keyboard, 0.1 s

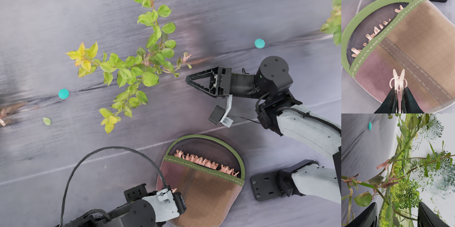R 54 672 191, -99 11 13, -12 -98 -15, 40. L -8 703 -83, 61 75 26, 38 0 -92, 7. Camera 828, 0 99 16, 100 0 0

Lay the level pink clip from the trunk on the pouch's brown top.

R> x1 L> d5 f3 s3 e1 x6
